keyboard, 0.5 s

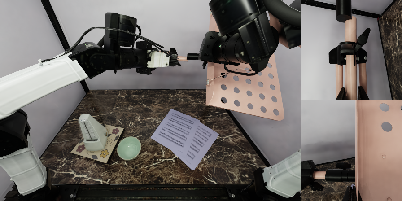R 188 108 375, 9 31 95, 98 14 -14, 3. L 32 155 436, 66 25 71, -5 95 -29, 14. Camera 580, -1 65 76, 100 1 0

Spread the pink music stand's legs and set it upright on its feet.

R> a4 f1 q1 x3 L> a35 r3 s7 i1 q12 j3 x14
